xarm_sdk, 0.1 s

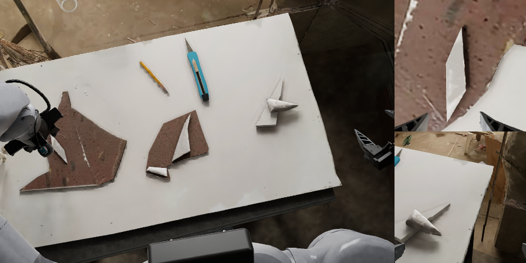R 246 -405 220, 75 30 -59, 37 -93 1, 78. L 365 329 73, -1 0 -100, -52 86 0, 33. Camera 95 -1 1118, 21 -3 -98, -16 -99 0
right.set_servo_cartesian([245.8, -404.7, 220.3, 179.3, -53.9, 22.4])
right.set_gripper_position(850)
left.set_servo_cartesian([364.6, 329.2, 73.3, 179.8, -0.5, -148.8])
left.set_gripper_position(361)

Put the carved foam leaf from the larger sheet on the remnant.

left.set_servo_cartesian([365.8, 329.8, 72.6, 179.7, -0.3, -148.5])
left.set_gripper_position(358)
